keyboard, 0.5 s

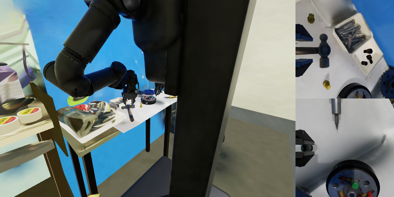R 82 357 1098, -28 96 -7, -93 -29 -24, 13. L -122 325 803, -17 86 47, 97 6 24, 35. Camera 393, 0 35 94, 100 0 0

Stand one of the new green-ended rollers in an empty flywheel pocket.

R> d4 f3 w2 i17 q11 j2 x13
